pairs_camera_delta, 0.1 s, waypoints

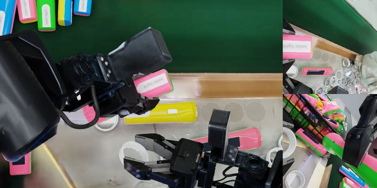R -12 110 731, -95 -20 26, 32 -56 77, 55. L 6 -8 679, 54 3 84, 33 91 -24, 41. Camera 868, 19 -22 -96

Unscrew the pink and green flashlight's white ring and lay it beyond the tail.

R: position x=+3 y=+12 z=+10 rotation rx=+3.0 ry=+1.1 rz=-2.6 grip=-41 | L: position x=-10 y=+17 z=+10 rotation rx=+0.1 ry=-2.2 rz=+4.3 grip=-41
